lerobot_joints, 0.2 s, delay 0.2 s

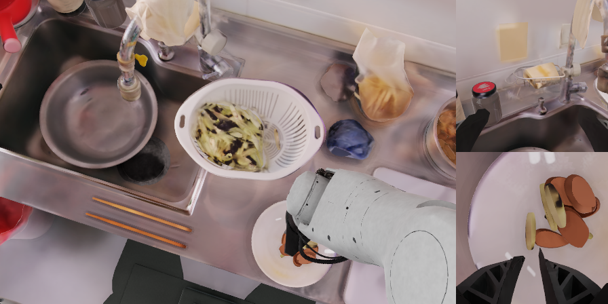R joints -136 88 103 -120 -77 -15 -11, 310 -136 72, 0 0 -100, -99 17 0, 19. L joints 108 -47 -148 -86 -25 23 -81, 365 499 281, 83 -49 -26, -51 -86 -1, 82. Camera 173 -25 937, 27 9 -96, 31 -95 0
{"right_j1.pos": -136.4, "right_j2.pos": 87.7, "right_j3.pos": 103.1, "right_j4.pos": -119.7, "right_j5.pos": -77.2, "right_j6.pos": -14.8, "right_j7.pos": -11.2, "right_grip.pos": 23, "left_j1.pos": 107.9, "left_j2.pos": -46.9, "left_j3.pos": -147.8, "left_j4.pos": -86.2, "left_j5.pos": -24.5, "left_j6.pos": 23.2, "left_j7.pos": -81.3, "left_grip.pos": 100}

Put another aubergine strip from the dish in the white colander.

{"right_j1.pos": -138.6, "right_j2.pos": 87.4, "right_j3.pos": 101.6, "right_j4.pos": -123.9, "right_j5.pos": -76.5, "right_j6.pos": -12.8, "right_j7.pos": -0.3, "right_grip.pos": 23, "left_j1.pos": 107.9, "left_j2.pos": -46.9, "left_j3.pos": -147.8, "left_j4.pos": -86.2, "left_j5.pos": -24.5, "left_j6.pos": 23.2, "left_j7.pos": -81.3, "left_grip.pos": 100}
